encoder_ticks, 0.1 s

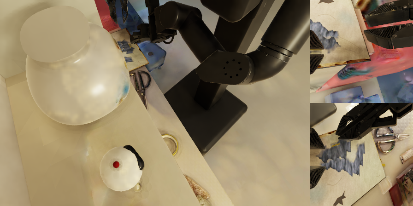R joints 79 -47 -43 -124 -25 1 41, 202 -354 95, 41 53 -74, 79 -61 0, 27. L joints -48 9 -99 -112 9 55 -9, 208 -258 47, 12 -67 -73, -86 30 -42, 8. Camera 573 316 719, -29 -36 -89, -74 67 -3
2952,1509,1562,633,1765,2064,2516,27,1500,2147,926,771,2147,2674,1942,8

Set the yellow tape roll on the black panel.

2952,1509,1562,633,1765,2064,2516,26,1480,2146,1001,790,2219,2682,1853,8
